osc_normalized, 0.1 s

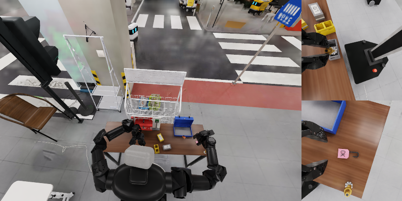R 404 -540 104, 7 -3 -100, -94 -33 -6, 51. L 317 26 151, -29 -24 -93, 26 91 -32, 15. Camera -45 -56 1357, 62 2 -79, 5 -100 1

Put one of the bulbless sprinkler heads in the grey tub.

[-0.001, -0.077, -0.015, 0.010, 0.036, -0.043, -0.06, 0.004, 0.002, 0.002, 0.000, 0.000, 0.000, 1.00]
